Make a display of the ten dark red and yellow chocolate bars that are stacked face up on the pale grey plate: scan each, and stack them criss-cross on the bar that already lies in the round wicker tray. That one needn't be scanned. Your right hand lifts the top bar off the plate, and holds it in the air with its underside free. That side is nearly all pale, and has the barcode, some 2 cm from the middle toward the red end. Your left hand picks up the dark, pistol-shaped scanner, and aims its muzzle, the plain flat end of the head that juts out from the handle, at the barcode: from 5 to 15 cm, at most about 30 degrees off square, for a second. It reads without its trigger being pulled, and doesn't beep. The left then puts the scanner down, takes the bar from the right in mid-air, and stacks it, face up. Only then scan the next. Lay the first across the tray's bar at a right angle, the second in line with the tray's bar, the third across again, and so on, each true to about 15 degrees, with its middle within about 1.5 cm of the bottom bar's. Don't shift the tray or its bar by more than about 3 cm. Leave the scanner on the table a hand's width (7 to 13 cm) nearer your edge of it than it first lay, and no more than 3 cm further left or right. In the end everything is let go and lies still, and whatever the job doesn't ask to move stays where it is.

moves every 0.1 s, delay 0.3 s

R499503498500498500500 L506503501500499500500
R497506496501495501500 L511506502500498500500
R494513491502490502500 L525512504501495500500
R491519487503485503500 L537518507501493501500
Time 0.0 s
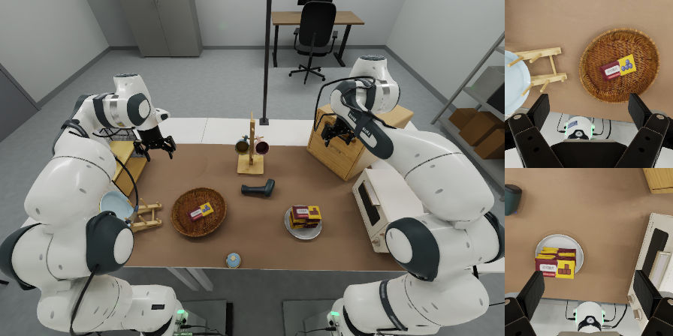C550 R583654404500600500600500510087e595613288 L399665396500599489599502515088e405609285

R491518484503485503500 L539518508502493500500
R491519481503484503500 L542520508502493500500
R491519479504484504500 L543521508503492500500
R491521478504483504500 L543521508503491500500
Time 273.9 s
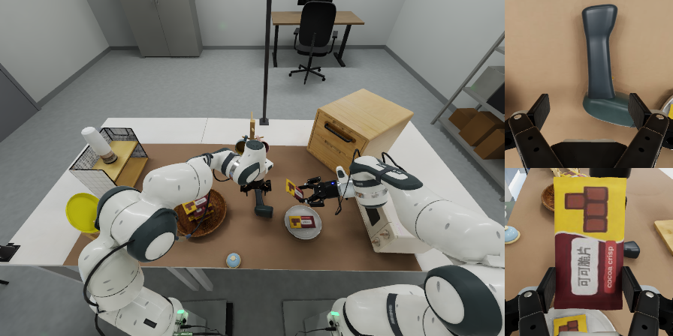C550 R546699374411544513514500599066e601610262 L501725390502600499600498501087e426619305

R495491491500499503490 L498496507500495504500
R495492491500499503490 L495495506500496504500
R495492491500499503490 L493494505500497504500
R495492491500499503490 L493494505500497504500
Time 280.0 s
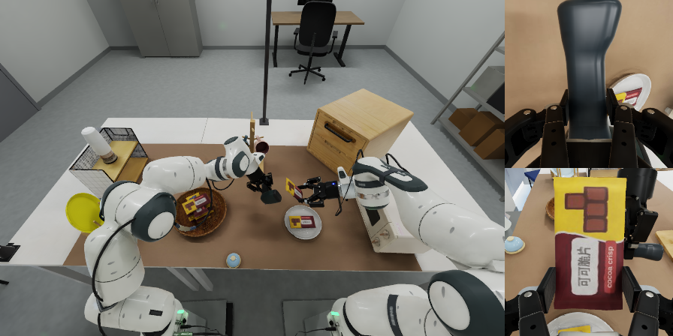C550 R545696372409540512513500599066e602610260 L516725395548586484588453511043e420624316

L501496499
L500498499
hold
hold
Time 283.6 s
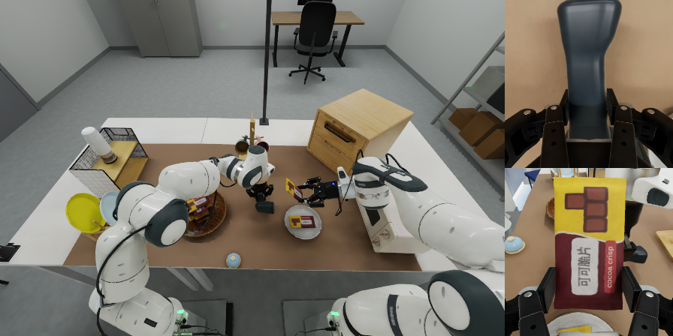C550 R545696372409540512513500599066e602610260 L505741393503600496600497505043e430626315

L499504505503499502524
L501500505503499502517
L501501503503499501505
L500502502503499502500
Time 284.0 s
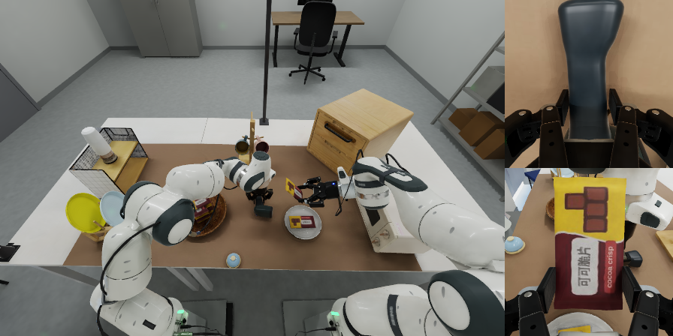C550 R545696372409540512513500599066e602610260 L504746393499600496600501505061e432628316

L500502501
L501502501
L501502500
hold
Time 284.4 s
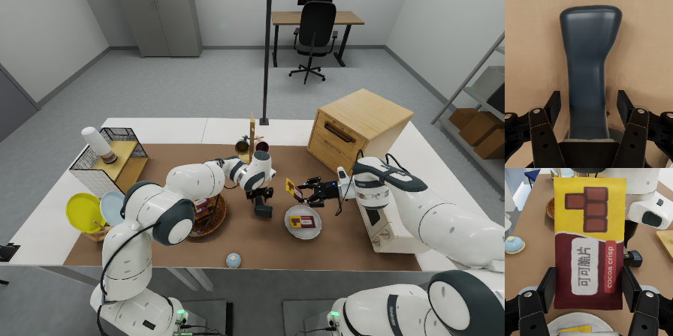C550 R545696372409540512513500599066e602610260 L504746393498600498600502506066e432628316

hold
hold
R500501499500500498490 L499493500500501499522
R499502499500499496490 L499484499500501499522
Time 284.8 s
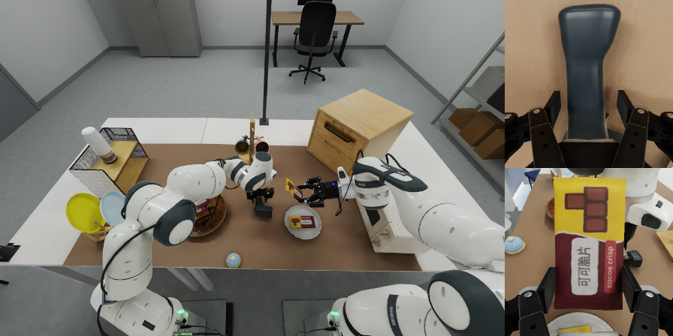C550 R545696372409540512513500599066e602610259 L504746394497600499600503506066e432628316

R498504499500498491490 L498469498500502499520
R498505500500498488490 L497455497500502499508
R498504502500498487490 L495450495499503500500
R498505502500498485490 L488447488498509500500
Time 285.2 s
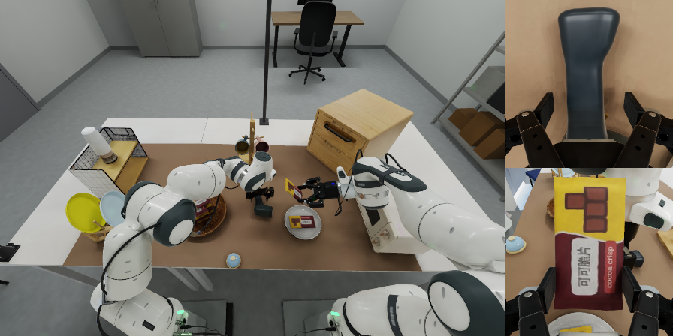C550 R544696371410542511512501599066e602610259 L505745394498600500600502507088e432627315

R499506502501498483490 L483448483498514499500
R499506503501498486490 L483458481497514498500
R498506503501498485490 L476461476497518498500
R499507503501498484490 L471463472497522498500
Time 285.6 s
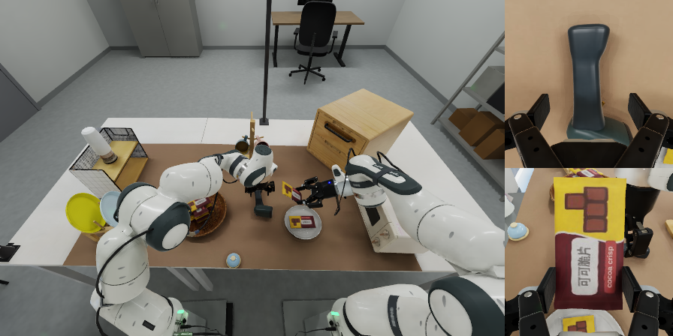C550 R543698370416554507509501600066e601610258 L504732396498600504600502502087e430623311

R500506504501499486490 L474471473497519498500
R498505504501498485490 L471468471498521498500
R499506504500498484490 L470466469498523498500
R499505505500498486490 L474471471498520498500
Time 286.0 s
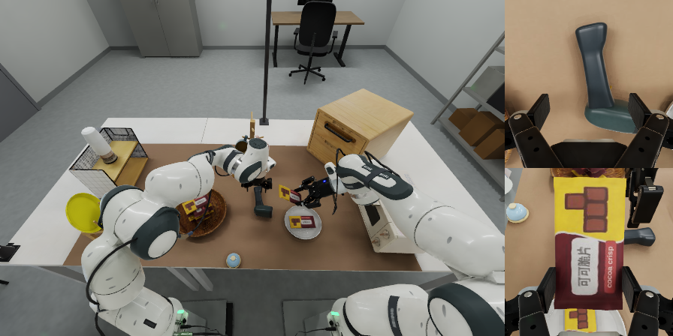C550 R542700369425566504506500600066e599610256 L499721394501600505599500485087e425618304

R498505505501498486490 L472468470498522498500
R498506506501498484490 L470467468498524498500
R499506506501498487490 L475473471498520498500
R497506506501498485490 L476473471499522498500
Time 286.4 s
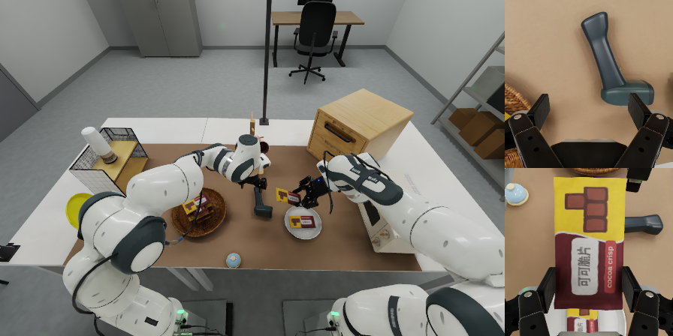C550 R541701368435576501503501600066e598610256 L492713390503600506594499467087e421614295

R496508507501497484490 L478473470499525498500
R489509508500497484490 L484479470499528498500
R481509509500497486490 L489484472499530497500
R469510511500498491490 L495490473499530497500
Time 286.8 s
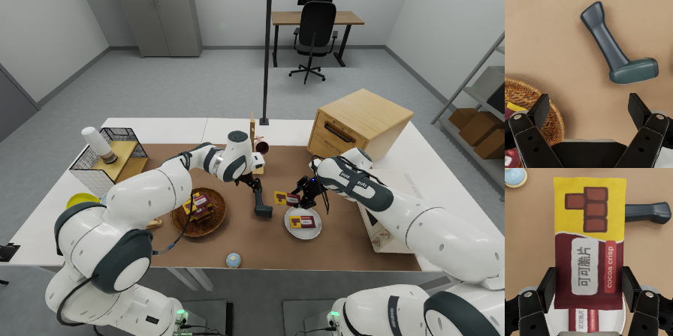C550 R541703367449586499500501600066e596610256 L486704386507600507584498445087e417610285

R460510512501499495490 L500494474499531497500
R453511512 L503496476500531497500
R449511512 L505496476500531496500
R447510511 L506496477500531496500
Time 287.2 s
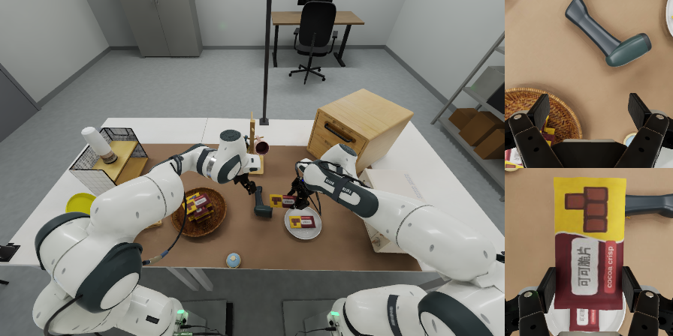C550 R533705367458591498498501600066e593610260 L486701382510599507565498424087e415609280

R446510511 L507495478501531495500
R449509511 L507495478501531495500
R452509511 L507495479501531495500
R462507510 L507497479501530495500
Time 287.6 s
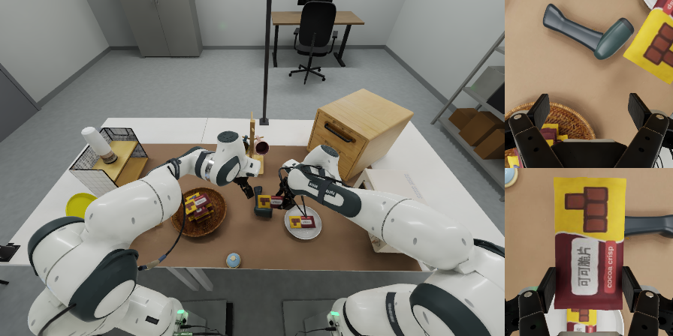C550 R519707368459591498498501600066e591610266 L488700378514599505541498409087e414608277

R471506510 L507498479501529495500
R481505509 L507506481501524496500
R488503509 L507512484500518497500
R491503508 L506512487500512497500
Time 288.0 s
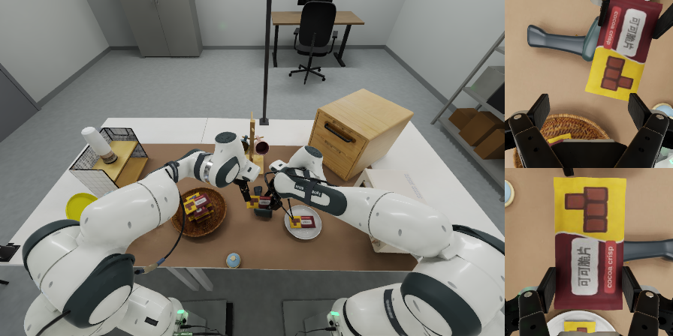C550 R510708369459591498498502600066e589610270 L489699376517598503517500402087e413608276

R493502507 L505513489499508497500
R493502506 L505513491499506497500
R493503506 L505513493499504497500
R494503505 L506513494499504497500
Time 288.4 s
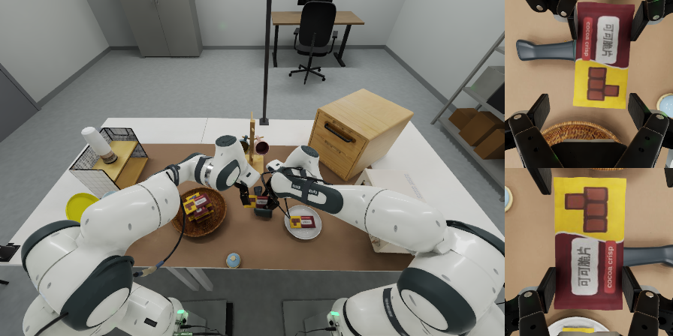C550 R508709370459591498498502600066e589610272 L491703373518598502505501400087e413608275

R496503504 L506513494498503497500
R498501503 L506513494498503498500
L506510494498503498500
L506508494499503498500
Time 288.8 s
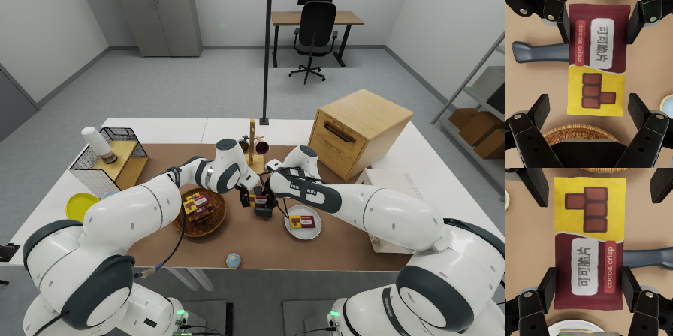C550 R507710371459591498498501600066e588610274 L491706373519598502504501400087e414608276

L506507494499503498500
R502499499 L505505494499503498500
R501500498 L504504493499503498500
R501500498 L504503494499503498500
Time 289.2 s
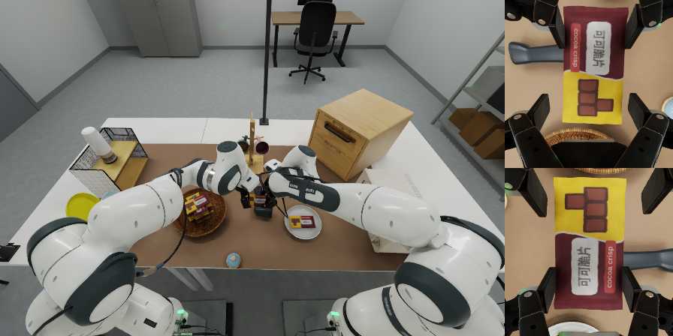C550 R506709372458591498498501600066e588611275 L492708373519598502504501400087e414608277

R501500498 L504503494498503498500
R501500498 L504502494498503498500
R502500499 L504502494498503498500
R502500499 L503502494499503498500
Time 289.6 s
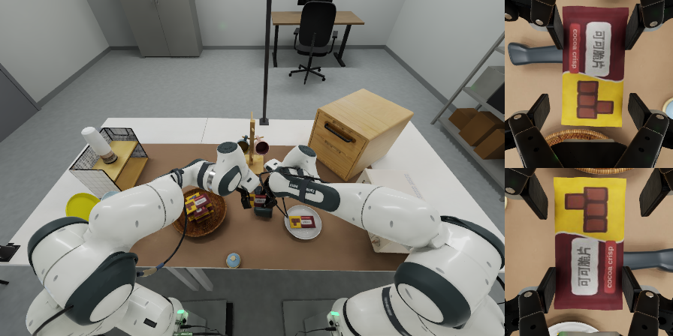C550 R506709372458591498498501600066e588611275 L492708373519598502504501400087e414608277

R502500499 L502502495
R501500498 L501501496
R501500498
R501500498
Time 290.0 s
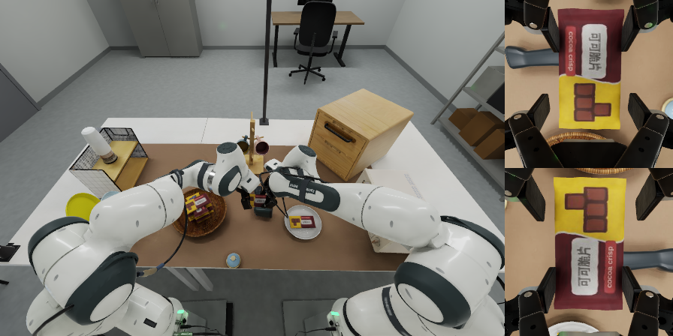C550 R506709372458591498498501600066e588611275 L493709372520598500501500400087e414608277

R501500498 L499498500
R501500498 L498498501
R501500498 L498498501
R501500498 L498498500
L498499500
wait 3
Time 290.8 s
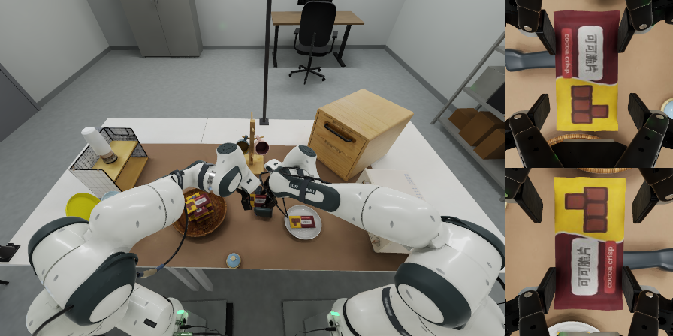C550 R507710371459591498498501600066e588611274 L493709371521598500500500400087e414608277

hold
hold
hold
hold
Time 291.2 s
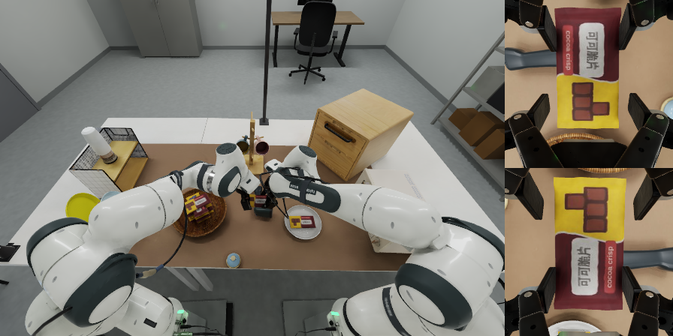C550 R507709371459591498498501600066e588611274 L492709371521598500501500400087e414608277

L501500500500500500460
L501500500500500500460
L500500500500500500460
L500500500499500500460
L500500500499500500460
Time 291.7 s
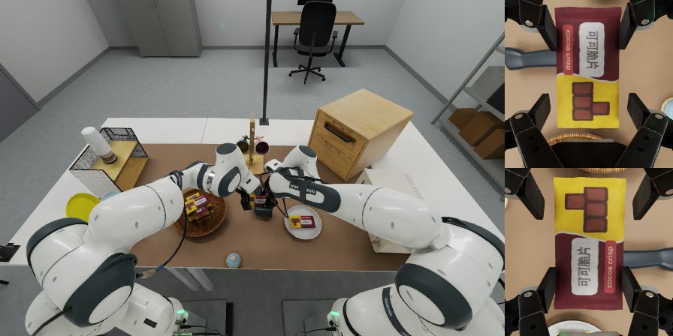C550 R507709371459591498498501600066e588611274 L492709371521598500501500400070e414608277

L500500500499500500460
L500500500499500500460
hold
hold
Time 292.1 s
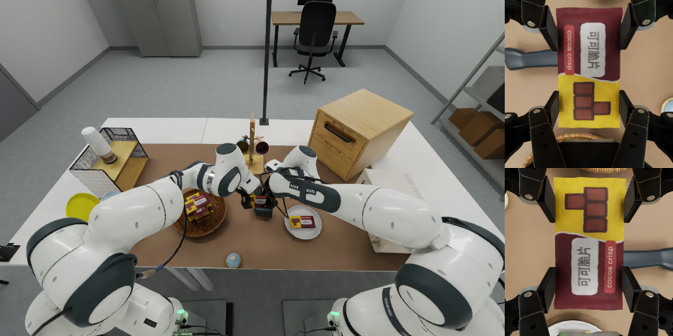C550 R507710371459591498498501600066e588611274 L492709371521598500501500400066e414608277

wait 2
R499499501500500500522
R499499501500500500522
R499499501500500500522
R499499501500500500515
hold
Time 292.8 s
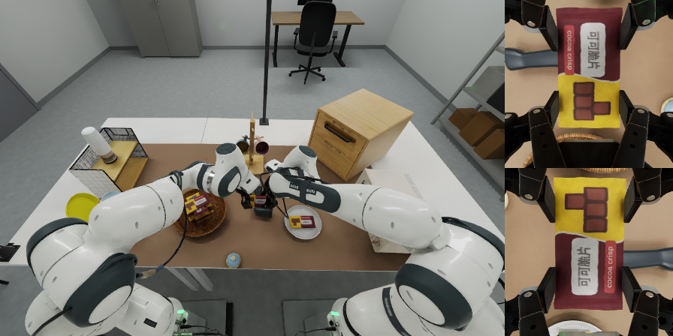C550 R507710371459591498498501600072e588611274 L492709371521598500501500400066e414608277

hold
hold
L502499501
L502499501
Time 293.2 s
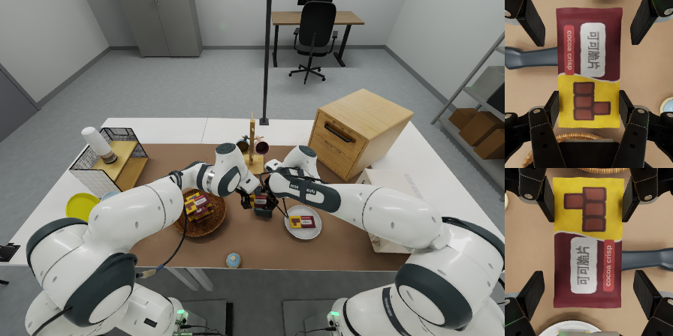C550 R507709371459591498498501600087e588611274 L492709371521598499501499400066e414608277

hold
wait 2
R503497501 L493500499
R506492501 L486499499
R515491500 L472499500500504500490
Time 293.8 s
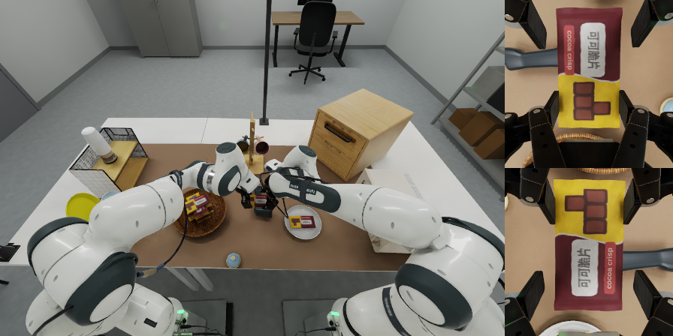C550 R506709371459591498498501600087e588610274 L493709371521598499501499400066e414608277

R525491499 L458499501500507500490
R525493498 L460498500501507500490
R533503495500499498500 L457499500501510499490
R540514492500498498500 L457500498500514498490
R541519491501497498500 L460501497500514498490
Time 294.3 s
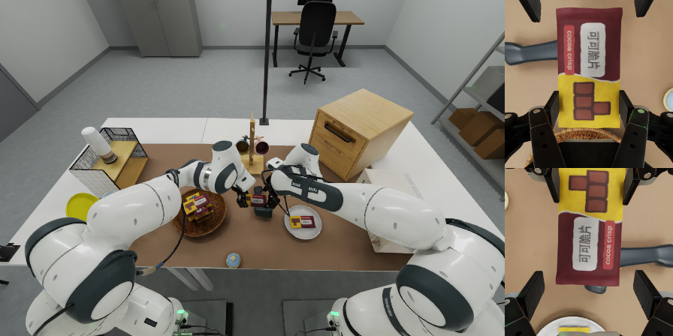C550 R510707372458591498499501600087e589610273 L485709374520598497495498400066e413608277

R544524490501497498500 L459501499500515498490
R545525490501497498500 L459502499500516498490
R543525491502497499500 L461502499500516498490
R544526492502498499500 L460502499499517498490
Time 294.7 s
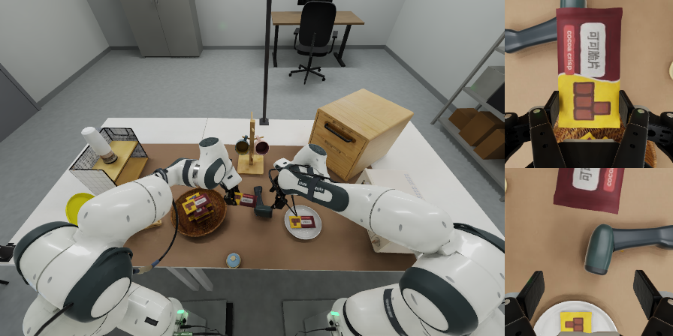C550 R519711371460592498500503600087e590610270 L474709376521598493481497402066e411608276

R544527493503498499500 L459502500499517498490
R542526493503498500500 L461502501499517498490
R542526493503498500500 L461502503500517498490
R543526493503498500500 L460502505500518498490
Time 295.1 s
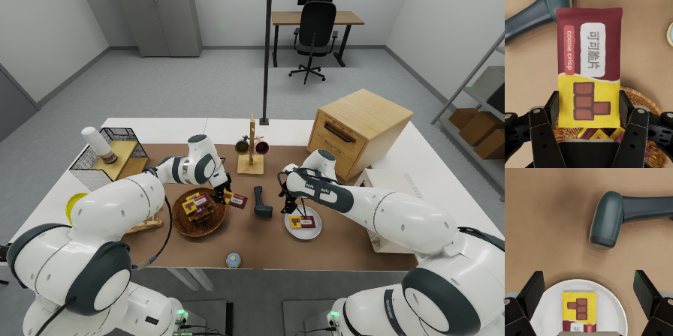C550 R532719369463593496499504600087e592610269 L461710377521597488462497408066e409608277

R540525494503499500500 L462503505499517499490
R541526493504499500500 L460503507499518500490
R541526493504498500500 L458504508499519500490
R540525493503498500500 L459505509499518501490
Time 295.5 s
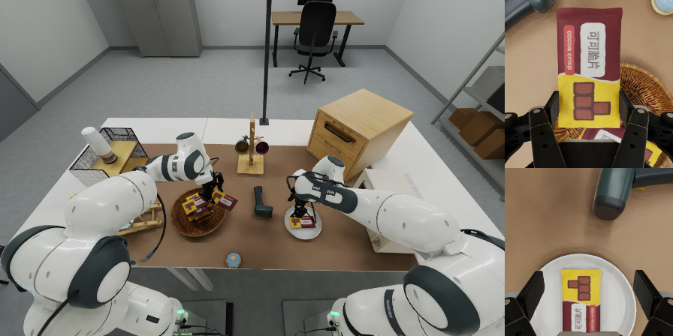C550 R542726368464593495499504600087e592610269 L452711378522596484448498415066e408608278

R540526493503498500500 L456505509499519501490
R540527494503498500500 L455505509499519501490
R535526495503498500500 L459504508499518501490
R528526496503498500500 L462506508499516501490
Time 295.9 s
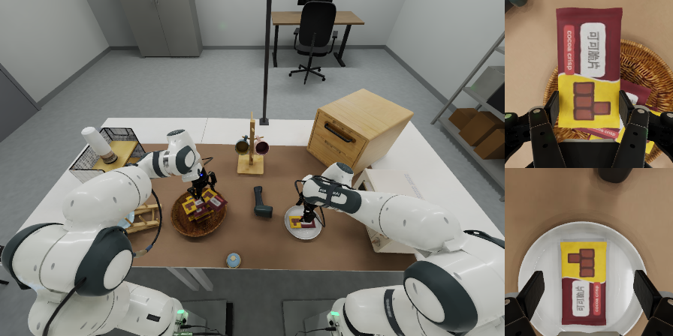C550 R554733366466594496499504600087e593610269 L441711380521596479433498426066e407608282

R521525498503498500500 L466507507500515501490
R515524498 L470508506500513502490
R511521499 L475507505499510502490
R508519499 L481509503499507502490
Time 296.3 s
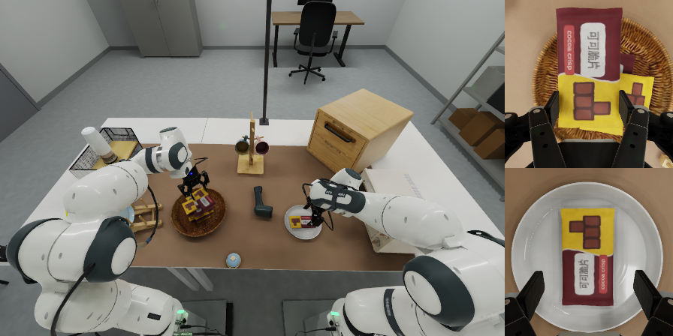C550 R563740365467594497499503600087e594610271 L431713383518595475421499438066e407609286

R506516500 L485510502500505503490
R505515500 L487511502500504503490
R504514500 L489511502500503503490
R504514500 L489511502501502503490
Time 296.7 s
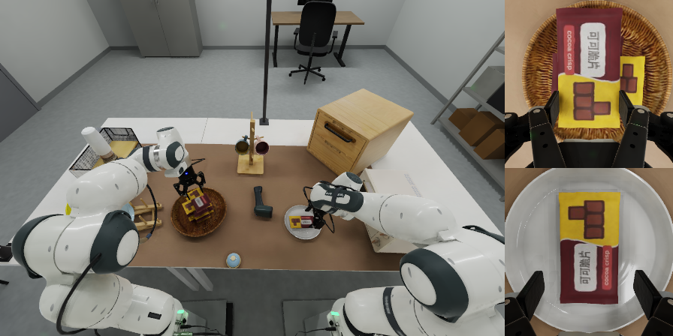C550 R564744364467594497498503600087e594610274 L427715384517595473417499445066e407610289

R504514500 L488511503501502503490
R503513500 L488510504502502503490
R503510500 L489508504502501503490
R503508500 L490506505503501503490
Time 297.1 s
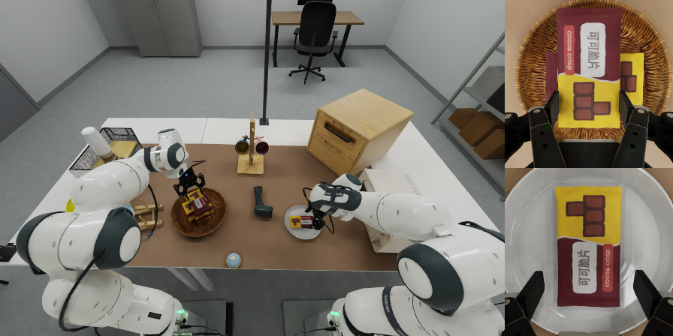C550 R565747364467594497498503600087e594610276 L426718383516594471416498447066e407610290

R502506500 L491505505503501503490
R502505500 L491504505503501503490
R502505500 L491504505503500503490
R502505499 L491504505503500503490
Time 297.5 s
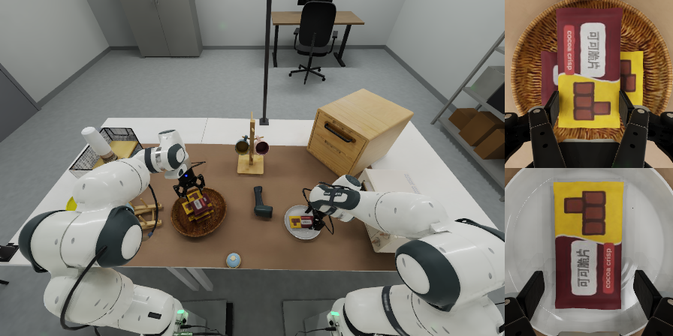C550 R565748364467594497498503600087e594610277 L425719383516594470415498447066e407610291

R502503499 L493503503502500502490
R501502499 L496503501
L498502499
L499501498
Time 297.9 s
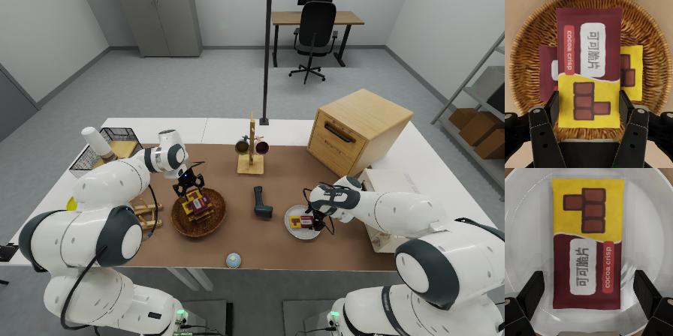C550 R565749364467594498497501600087e594610278 L424719385514595472415497448066e407610291

L500501498
hold
hold
hold
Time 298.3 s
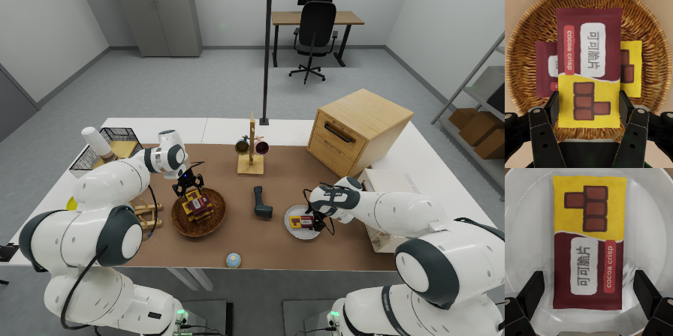C550 R565750364467594498497501600087e594611278 L423720385514595473415497448066e407610291

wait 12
L501501500
R500499500 L501503501
R499499500 L501504501
R499499499 L502505502
L502504502
L502504503
R499499499500501500460 L502503503500500500522
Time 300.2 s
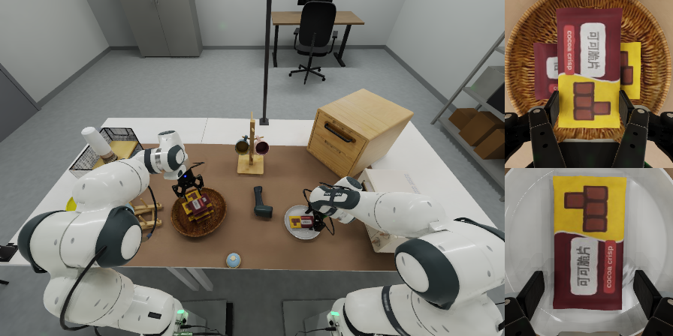C550 R565750364467594498497501600087e594611278 L423720384514595473415497448066e407610291

R499499499500501500460 L502503503500500500522
R499499499500501500460 L502503503500500500522
R500499499500500500460 L502503503500500500515
R500500499499500500460 L502503502
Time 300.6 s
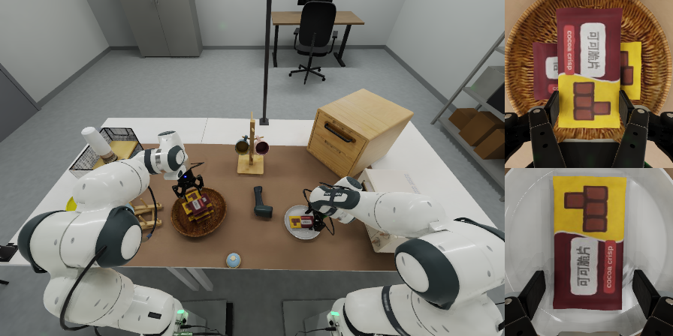C550 R565750364466594498497501600070e594611278 L423721384514595473415497448072e407610291

R500500499499500500460 L502503502
R500500499499500500460 L502502502
L502502502
L502501502
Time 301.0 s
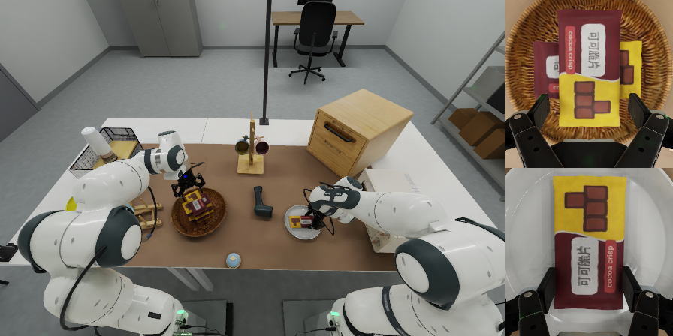C550 R565749364466594498497501600066e594611278 L423721385514595473415497447087e407610291

L501500501
L501499501
L501498501
R500496500 L500488504
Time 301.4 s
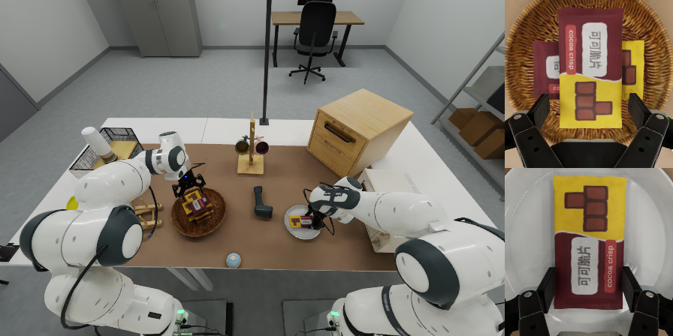C550 R565749364466594498498501600066e594611278 L423722385513595473415497448087e407610292

R500492500 L499478507500498500500
R500487501 L503474508500493501500
R501483501 L508473505498488501500
R501481502501500500490 L516481501497482502500
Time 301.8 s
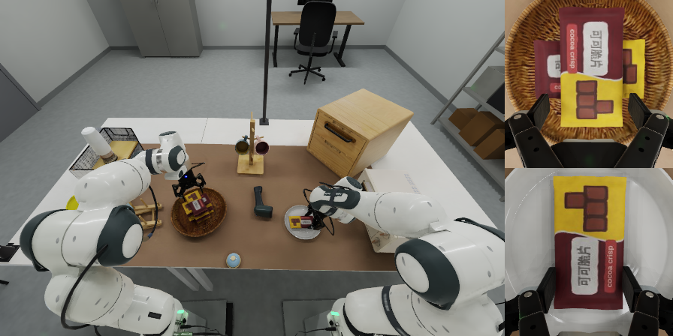C550 R565749364466594498498502600066e594610277 L424720386513596474415498448087e407611292

R501479503501500501490 L523489497497478503500
R500479503501501502490 L528495495497475503500
R500479504500501503490 L530498495497474503500
R500478504500501505490 L530499497498473503500
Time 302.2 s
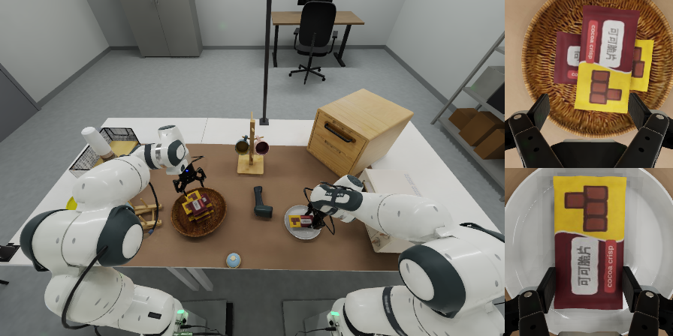C550 R564745364465594498498501600066e594610273 L427715390515596477424496435087e408611292

R499478505500501506490 L529501498499472504500
R497478506501502508490 L529502497499472504500
R494478507501502509490 L529503497499472504500
R493478507502501510490 L528503496499472504500
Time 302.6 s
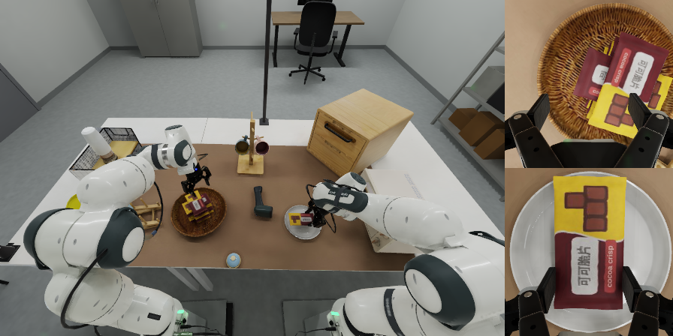C550 R564739363463593498498502600066e595610269 L436715390517596478444491418087e409611291

R492478508502500511490 L528503496500471504500
R492478508502500512490 L527503496500471503500
R491479508502500512490 L527503496499471503500
R491479508503500512490 L527503495499472503500
